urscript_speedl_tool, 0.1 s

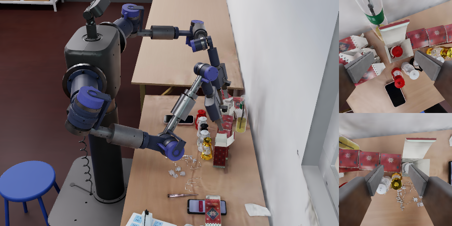R 240 1089 1494, 35 94 -2, -12 2 -99, 46. L 280 1091 1721, 27 94 -21, -40 -9 -91, 75. Camera 1290, 0 56 83, 100 0 0

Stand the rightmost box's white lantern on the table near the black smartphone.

speedl(in_tool([0.008, 0.096, 0.001, -0.03, -0.33, 0.03]), a=5) # right
rq_move(125) # right
speedl(in_tool([0.021, 0.050, -0.001, 0.40, -0.21, -0.51]), a=5) # left
rq_move(41) # left
